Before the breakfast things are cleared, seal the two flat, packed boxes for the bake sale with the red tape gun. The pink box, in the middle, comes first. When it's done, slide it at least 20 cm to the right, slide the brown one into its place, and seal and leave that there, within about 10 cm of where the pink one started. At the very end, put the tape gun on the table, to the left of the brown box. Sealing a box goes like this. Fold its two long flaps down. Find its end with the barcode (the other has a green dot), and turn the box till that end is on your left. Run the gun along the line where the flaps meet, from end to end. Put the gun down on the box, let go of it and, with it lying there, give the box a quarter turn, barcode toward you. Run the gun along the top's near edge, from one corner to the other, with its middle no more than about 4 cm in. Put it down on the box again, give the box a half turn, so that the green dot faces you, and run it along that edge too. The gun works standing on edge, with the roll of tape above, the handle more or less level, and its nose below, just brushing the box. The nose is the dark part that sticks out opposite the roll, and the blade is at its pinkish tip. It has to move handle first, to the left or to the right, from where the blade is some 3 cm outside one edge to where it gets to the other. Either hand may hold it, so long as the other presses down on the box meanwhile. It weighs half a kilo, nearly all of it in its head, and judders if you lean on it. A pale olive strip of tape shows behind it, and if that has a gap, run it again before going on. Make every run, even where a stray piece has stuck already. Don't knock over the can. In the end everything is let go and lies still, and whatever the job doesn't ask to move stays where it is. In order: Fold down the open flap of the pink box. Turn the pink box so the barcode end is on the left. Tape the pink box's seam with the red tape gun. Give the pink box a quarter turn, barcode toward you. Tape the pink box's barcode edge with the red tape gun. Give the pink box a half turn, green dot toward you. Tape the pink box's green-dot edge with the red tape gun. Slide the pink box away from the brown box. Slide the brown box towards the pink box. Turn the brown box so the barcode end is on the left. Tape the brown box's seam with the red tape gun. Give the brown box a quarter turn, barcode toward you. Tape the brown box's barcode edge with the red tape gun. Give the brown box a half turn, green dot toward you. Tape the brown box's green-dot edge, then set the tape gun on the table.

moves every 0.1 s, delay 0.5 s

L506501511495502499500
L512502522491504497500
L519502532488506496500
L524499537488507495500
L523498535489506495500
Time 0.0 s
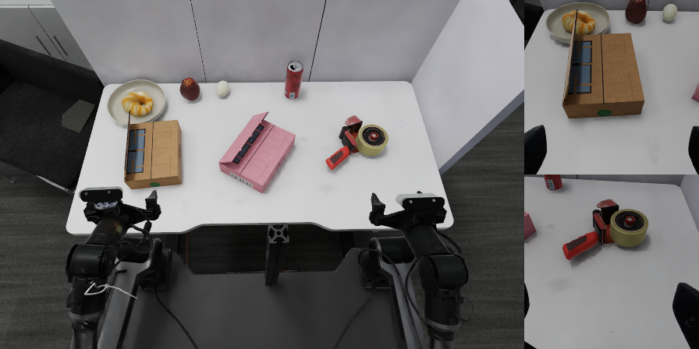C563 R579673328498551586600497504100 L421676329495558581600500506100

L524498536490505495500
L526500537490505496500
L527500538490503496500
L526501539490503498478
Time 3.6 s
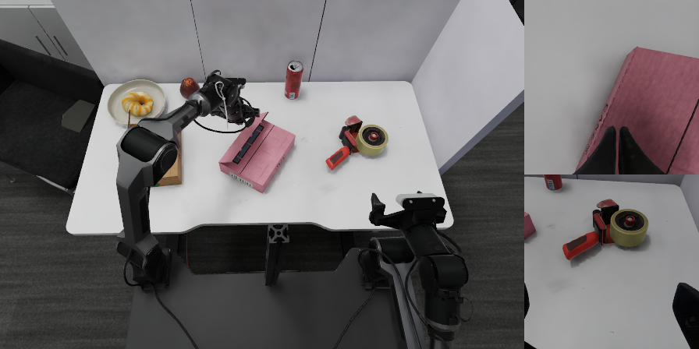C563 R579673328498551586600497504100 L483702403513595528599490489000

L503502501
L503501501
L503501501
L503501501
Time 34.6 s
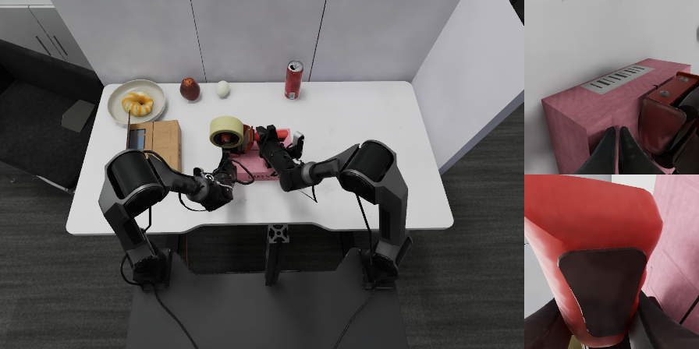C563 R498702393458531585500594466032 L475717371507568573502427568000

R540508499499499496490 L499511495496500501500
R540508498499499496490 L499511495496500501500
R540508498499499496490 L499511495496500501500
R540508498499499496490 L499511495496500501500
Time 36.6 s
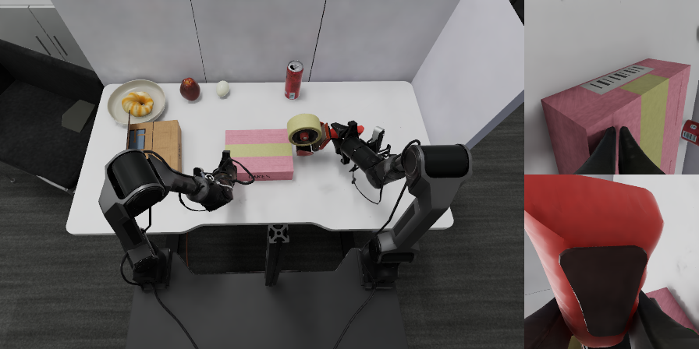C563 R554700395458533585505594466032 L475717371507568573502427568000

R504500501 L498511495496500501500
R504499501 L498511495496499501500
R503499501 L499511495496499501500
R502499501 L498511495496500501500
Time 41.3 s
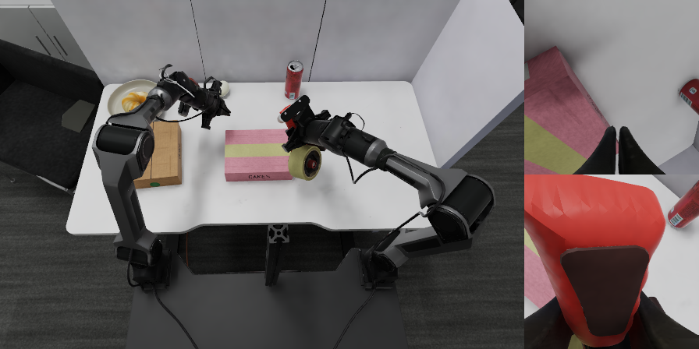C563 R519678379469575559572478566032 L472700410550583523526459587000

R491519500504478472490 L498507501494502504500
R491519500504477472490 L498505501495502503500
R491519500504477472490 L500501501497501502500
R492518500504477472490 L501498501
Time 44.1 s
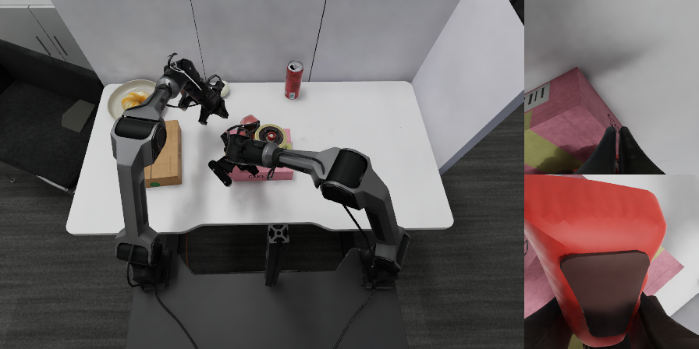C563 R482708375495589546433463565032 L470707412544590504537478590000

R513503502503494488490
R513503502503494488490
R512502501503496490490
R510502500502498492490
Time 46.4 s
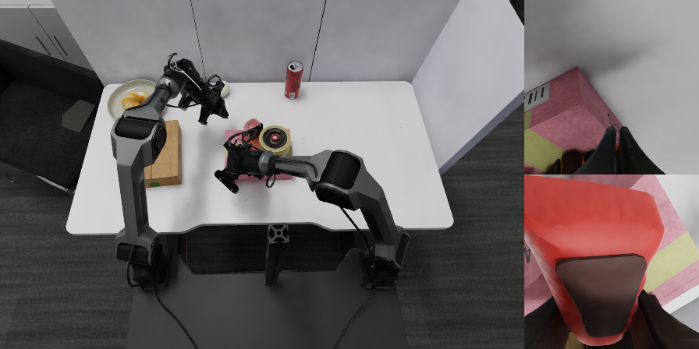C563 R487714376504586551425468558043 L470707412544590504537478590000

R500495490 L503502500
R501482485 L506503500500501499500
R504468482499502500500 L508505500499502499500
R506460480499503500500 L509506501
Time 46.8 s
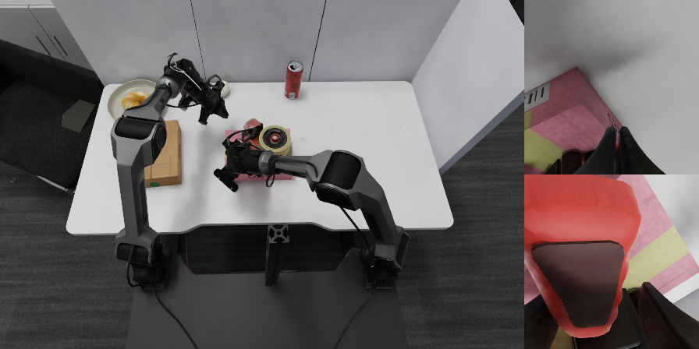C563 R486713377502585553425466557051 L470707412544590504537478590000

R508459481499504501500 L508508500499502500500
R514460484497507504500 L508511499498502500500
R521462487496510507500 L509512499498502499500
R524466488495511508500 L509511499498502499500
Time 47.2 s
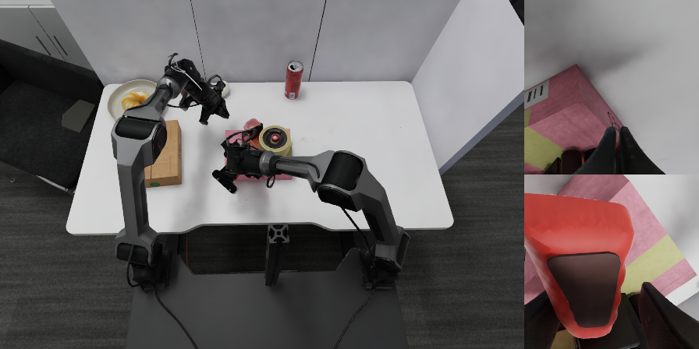C563 R485711374500586551426466557051 L471706412544590504537478590000

R528475489493514510500 L510512499498503500500
R531483491490517511500 L511512500498503500500
R529499494488518512489 L508514499497503500500
R524512496487518512489 L505516499497502500500
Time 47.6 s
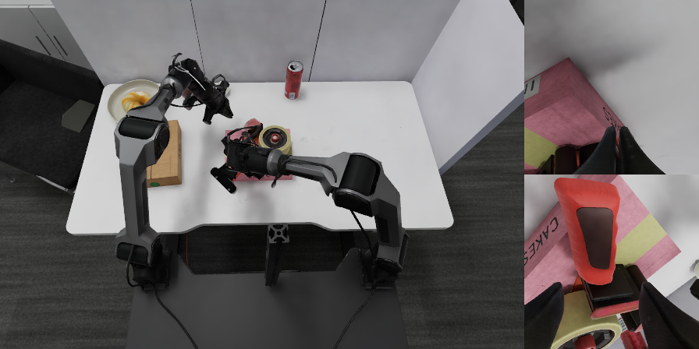C563 R486698368498587550429464561051 L474707412545589503539477589000

R521521498487519512485 L502517499497502500500
R517522499488519514490 L501516499497502501500
R517518499489519515486 L500512499
R517515498490519515490 L500509499
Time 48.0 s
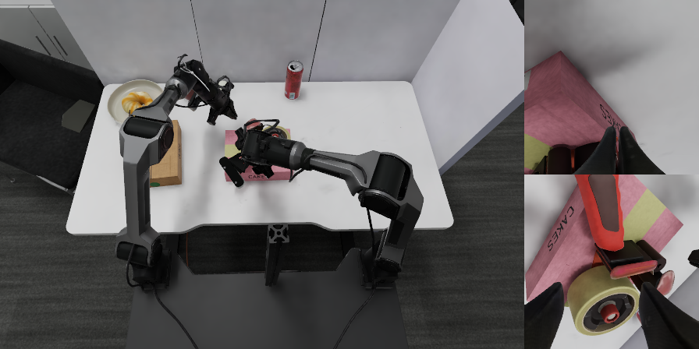C563 R494689365494590543443461573049 L477709412546589501541478589000

R517514498490519514486 L499507499
R516515499490520514490 L499507499
R516516499490520514489 L499507499
R516517500490521514494 L499507499
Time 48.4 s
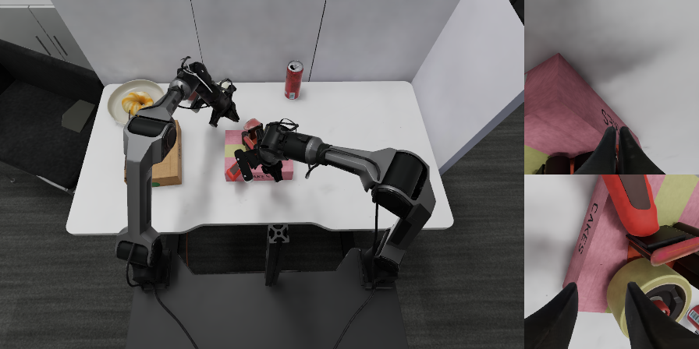C563 R502696364491594532465467588029 L478712412546589498542480588000

R515516500492520513493 L499506499
R513513500493518512500 L499504500
R510510501495515510500 L499502500
R507508502497511507500
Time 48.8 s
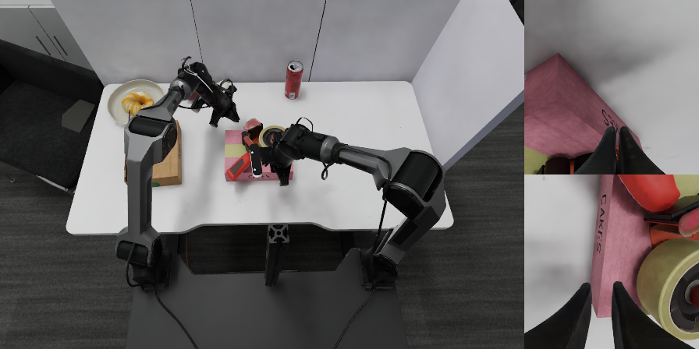C563 R508701363483596524488474596010 L479712412546589498542480588000

R504507502498507505500
R503507502499505503500
R503507502499505503500
R503508501499504502500
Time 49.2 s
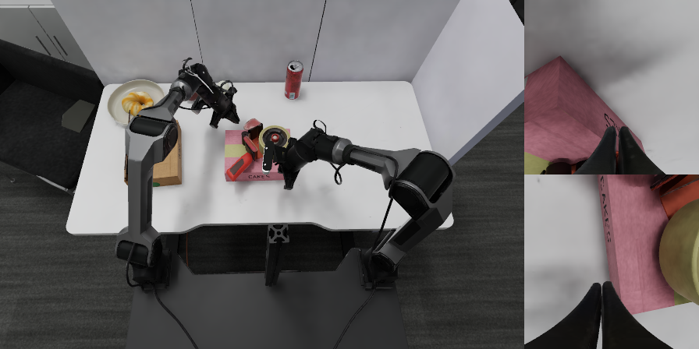C563 R514707362475595519512484598000 L478714412546589497543481589000

R503509501499504502500
R503507501499503501500
R502505501
R502504501
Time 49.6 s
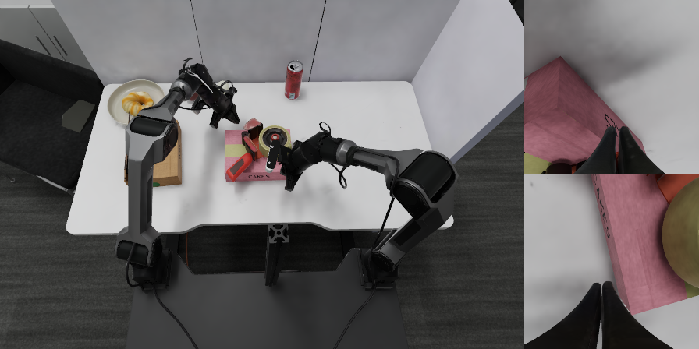C563 R515710362472594519521487597000 L478714412546589497543481588000

R502504501
R502504501
R502504501
R501503501
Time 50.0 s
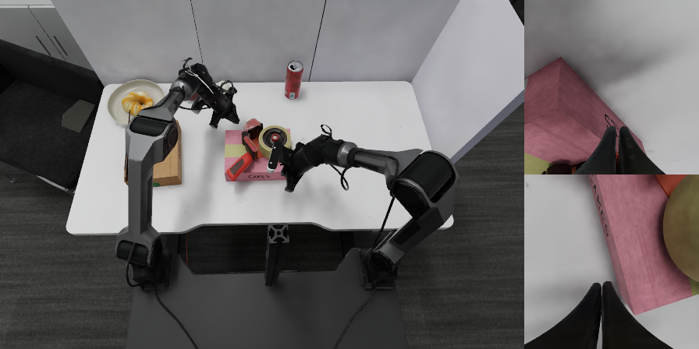C563 R516711362470594519524488596000 L478714412546589497543481588000

R500502500
hold
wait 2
R498509498497503504500 L500510501498496502500
R497519496494505508500 L499519502496492505500
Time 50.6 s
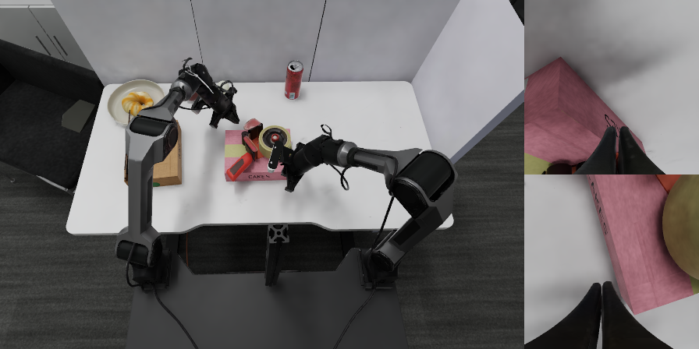C563 R516712362471594519525488596000 L478714412546589497543481588000

R498526498494507509500 L499527501495490507500
R500528502495508508500 L500531501496490507500
R501519511498506505500 L500523495498492505500
R501511518500504503500 L500516487499495503500
R504503518502500501500 L496509485499495503500
R507499518504498500500 L492502485499495504500
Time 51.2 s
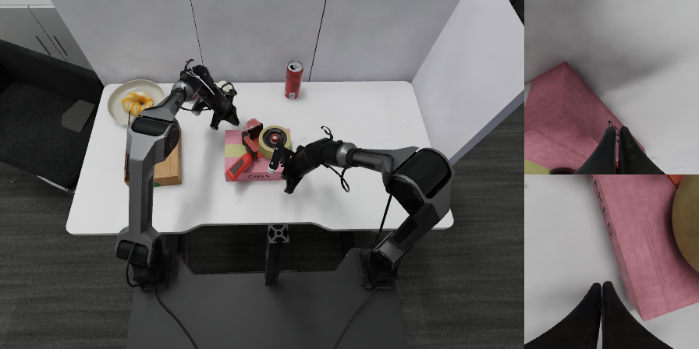C563 R516716361467593516529494596000 L478717411543590495541486590000

R511497520505497499500 L487503479496494505500
R515497524505497499500 L483504474494494506500
R517496531504499499500 L482505468493492506500
R516495537504500500500 L481507464492491505500
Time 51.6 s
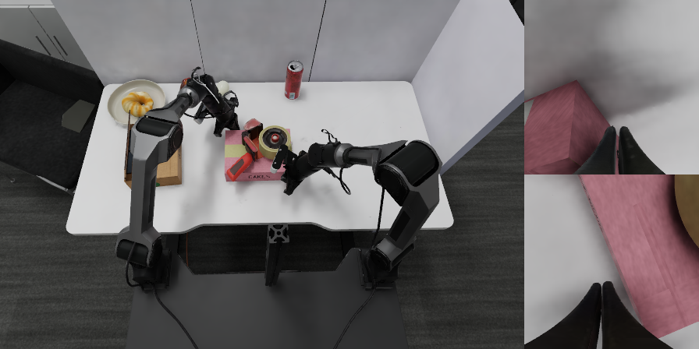C563 R517723364463592515536499593000 L478724410538592497534489593000

R513494541502502501500 L483509460492489504500
R510494543 L485510458491489503500
R506493543501502502500 L490510456491489502500
R503492543500502503500 L493509456491489501500
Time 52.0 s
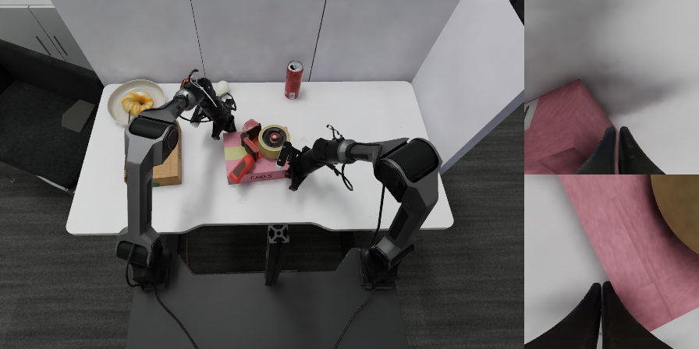C563 R520724368464592515531497595000 L474722406535594500528490595000

R499492543500502503500 L498509454491489499500
R495492543499501504500 L502508453491490498500
R491492540499501504500 L508507454492490496500
R489492535499501504500 L511505458493491496500
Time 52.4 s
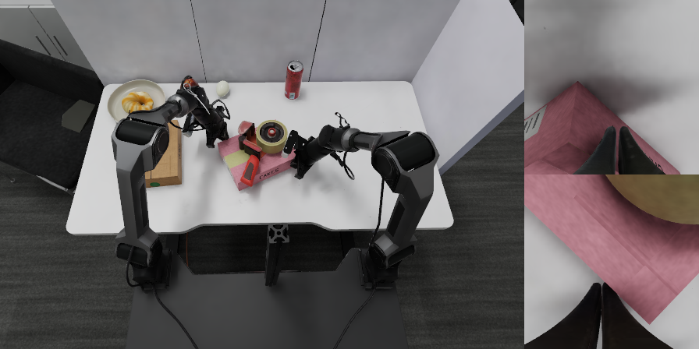C563 R525724378463592514534499594000 L469722398531595502516492598000

R490493524499500503500 L512504468495493496500
R489494518 L513503473495494496500
R489495514499499502500 L512502477496494496500
R489495512 L512501479497494497500
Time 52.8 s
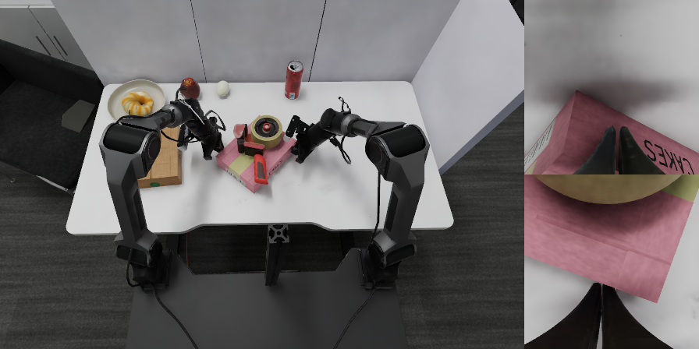C563 R525724391461591513536502593000 L466722387531595502505497600000

R489495510500499502500 L511501482497495497500
R490496505 L509501486498496498500
R490496504 L508501487498497498500
R489496504499498502500 L509500487498496497500
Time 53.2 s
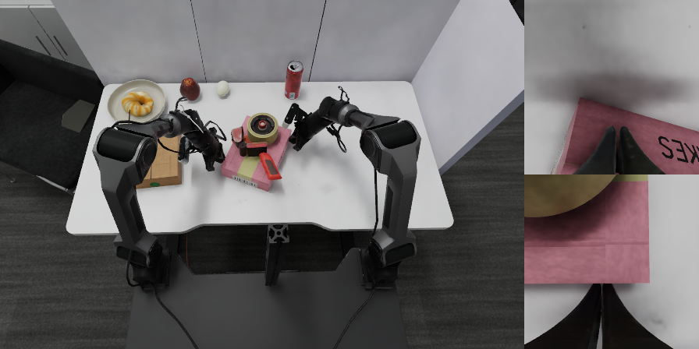C563 R524724400459590514538503593000 L468723379534594500498500600000

R488496505499498502500 L509500487497496497500
R488495505 L510500487497496497500
R489495503 L509500489498497498500
R490496499 L507500491499497498500
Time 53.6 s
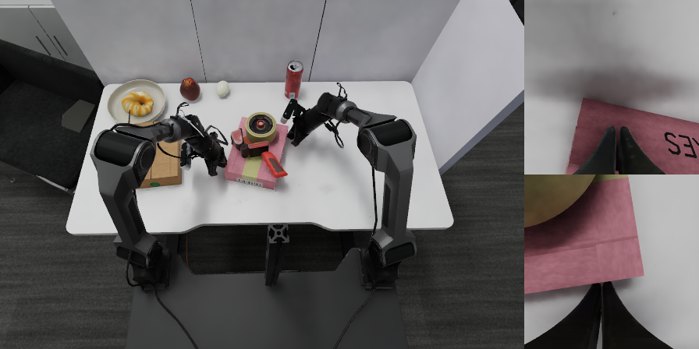C563 R522724404458590514538503592000 L470723375536593501495501600000

R491496497 L505500494499498499500
R492496496 L504501495
R492496496 L504501495
R492496496 L504500495
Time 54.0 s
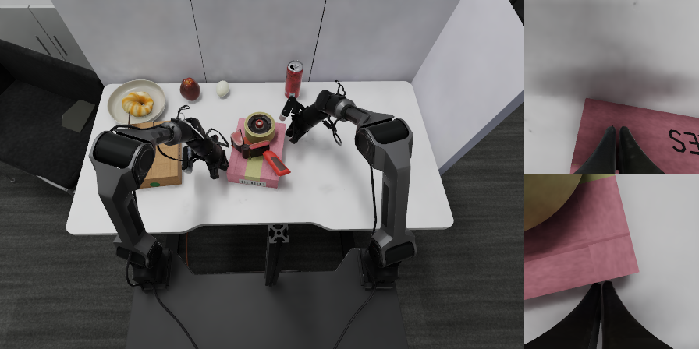C563 R521724407457589514538504592000 L472723372537593500493503600000

R492497496 L503500495
R493497496 L502500497
R495498496
R496499496
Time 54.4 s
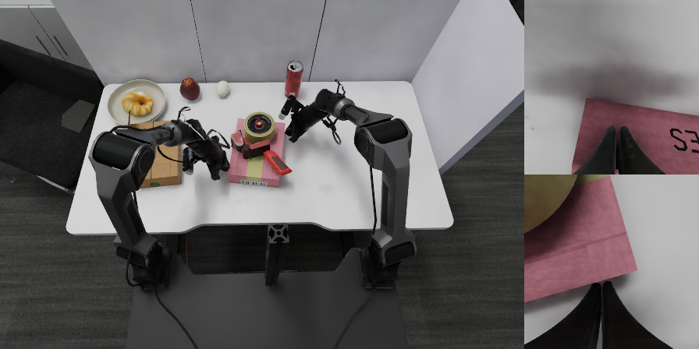C563 R521724407457589514538504592000 L472723372538593501492503600000

R497499496
R497499497
R498499497
R498499498
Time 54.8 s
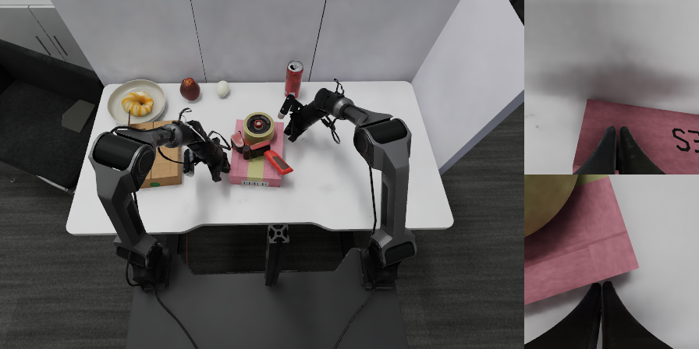C563 R520723408457589514538504592000 L473723370538592500491504600000

R498500499
R499500499
hold
R503492499 L495489502
R508484499 L489479502
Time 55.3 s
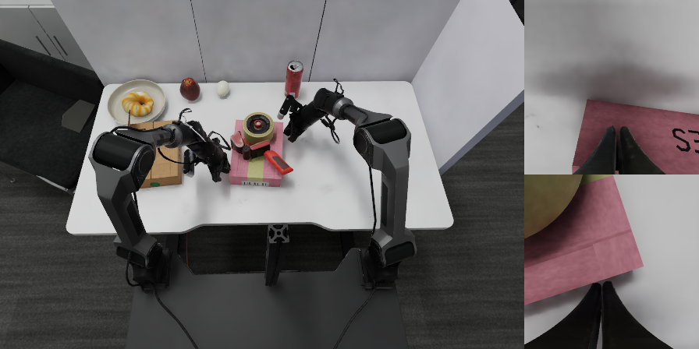C563 R519723407457589513537504593000 L473723370538592500491504600000

R514474499 L481466505502502500500
R522467502 L474460509503505501500
R523465498502506503500 L476469516507511503500
R523466493502510505500 L481480522509516504500
R520475486501515506515 L485488526512519505500
R514482482500518508515 L487492528512520506500
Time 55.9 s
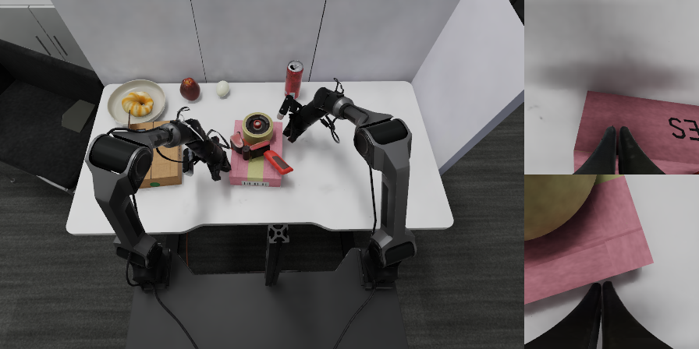C563 R519721405456589510535507593000 L473719370540592500490504599000

R510484480500519509529 L487496528512520507500
R508483482501520509520 L487497528512520507500
R506483484500520509524 L486496528512520507500
R505484485499520509516 L486495528512520507500
